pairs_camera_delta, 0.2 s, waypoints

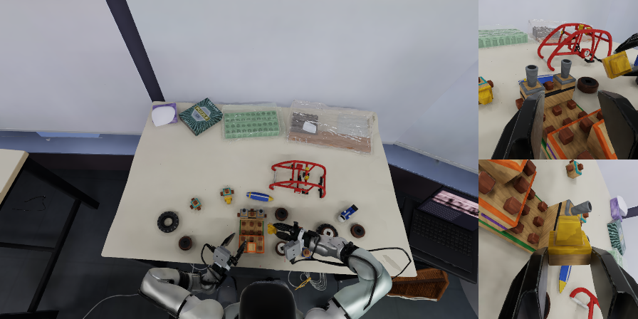R 133 250 894, -82 -15 55, -15 -88 -45, 31. L -2 279 873, 58 -69 43, 81 45 -38, 42. Camera 1021, 0 -48 -88

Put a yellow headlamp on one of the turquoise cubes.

R: position x=-57 y=-17 z=-1 rotation rx=+2.7 ry=-7.1 rz=+10.4 grip=-13 | L: position x=+12 y=-11 z=-5 rotation rx=+0.9 ry=+1.7 rz=-5.4 grip=-1
